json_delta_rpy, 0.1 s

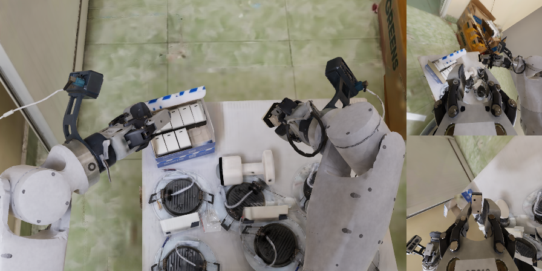R 554 -142 141, 52 39 -76, -46 -62 -64, 23. L 502 70 242, 67 -67 -33, -29 -64 71, 41. Camera 107 -15 1104, 39 1 -92, 3 -100 0

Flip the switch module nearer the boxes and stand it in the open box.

{"right": {"position": {"x": 0.1, "y": 4.2, "z": 10.8}, "rotation": {"roll": 4.7, "pitch": -2.7, "yaw": 1.5}, "grip": 0.00}, "left": {"position": {"x": 4.2, "y": -11.1, "z": -0.7}, "rotation": {"roll": -3.8, "pitch": 2.2, "yaw": -1.7}, "grip": 0.32}}
